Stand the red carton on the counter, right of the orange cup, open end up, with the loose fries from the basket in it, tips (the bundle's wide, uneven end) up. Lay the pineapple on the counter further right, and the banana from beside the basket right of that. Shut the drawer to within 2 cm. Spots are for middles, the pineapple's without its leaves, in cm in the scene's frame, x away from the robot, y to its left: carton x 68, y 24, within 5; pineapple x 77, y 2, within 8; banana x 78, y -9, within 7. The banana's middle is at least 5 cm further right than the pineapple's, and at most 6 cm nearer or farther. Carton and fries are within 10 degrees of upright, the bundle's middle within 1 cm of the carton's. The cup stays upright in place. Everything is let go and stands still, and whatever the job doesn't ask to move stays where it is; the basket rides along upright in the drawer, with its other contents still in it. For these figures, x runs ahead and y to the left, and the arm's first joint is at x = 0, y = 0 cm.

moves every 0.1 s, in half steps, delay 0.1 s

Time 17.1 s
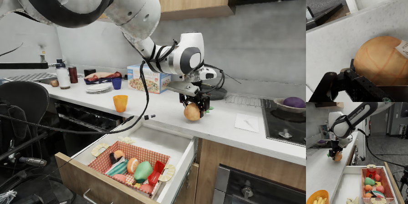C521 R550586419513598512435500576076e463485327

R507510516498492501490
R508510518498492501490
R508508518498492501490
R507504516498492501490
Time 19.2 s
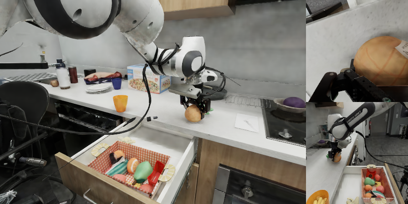C521 R551588421513598512432499574076e465488329

hold
R501500502500500500514
R501500502500500500513
R500500500500500500513
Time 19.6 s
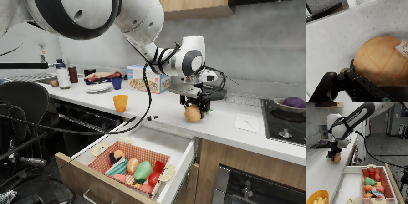C521 R551588421512599512432500573079e465488329

R500500500500500500506
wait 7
R495474494
R489448490
R472428471500498500500
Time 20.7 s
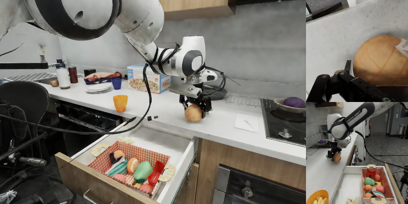C521 R551588421512598512432500573089e465488329

R452414452501496502500
R433434429502494504500
R417460413502492505500
R409484401502490505500
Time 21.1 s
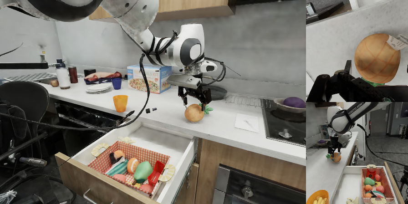C521 R548578418513598512430500571089e461481325

R424494418504492505500
R424500418506492504500
R421502417506492504500
R418502410508492503500
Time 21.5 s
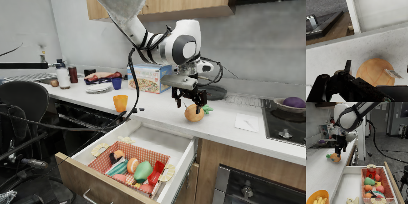C521 R539577408509599512426499567089e456472318

R430500422507494501500
R429502420507494501500
R427506417507492501500
R423510412509492500500
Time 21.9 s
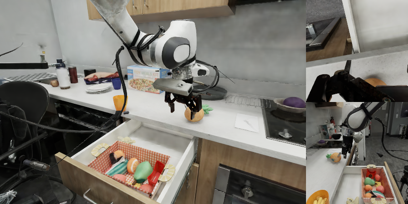C521 R531579399506599513423496564089e450465313

R436508421508494499500
R437512419506494499500
R436518417506494499500
R432524412506494499500
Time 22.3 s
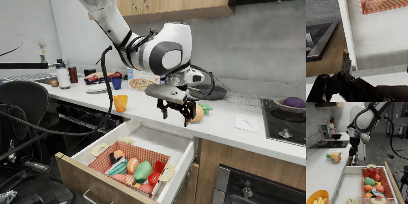C521 R523582390504599515420494559089e445461308

R443520423508496499500
R445522422507496497500
R446526419507494497500
R443532412505494498500
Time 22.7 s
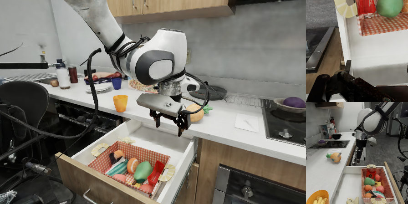C521 R516586381501599517417492555089e441458305

R452526423505496498500
R456524426505496498500
R460522430505498498500
R461520434505498496500
